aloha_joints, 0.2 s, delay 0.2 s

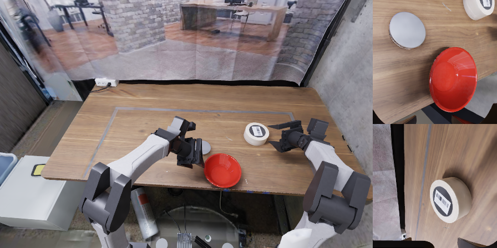R joints -22 112 80 -11 -32 64, 498 -317 133, 77 26 -58, -55 -18 -82, 71. L joints -25 103 80 -38 23 -24, 331 8 114, 24 -54 -81, -18 -84 51, 54. Camera -59 23 824, 65 4 -75, 6 -100 -1
[-0.428, 1.803, 1.398, -0.666, 0.402, -0.418, 0.74, -0.386, 1.946, 1.389, -0.191, -0.563, 1.117, 0.97]

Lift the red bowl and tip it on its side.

[-0.425, 1.865, 1.457, -0.798, 0.435, -0.586, 0.74, -0.329, 1.703, 1.279, -0.259, -0.421, 1.263, 0.99]
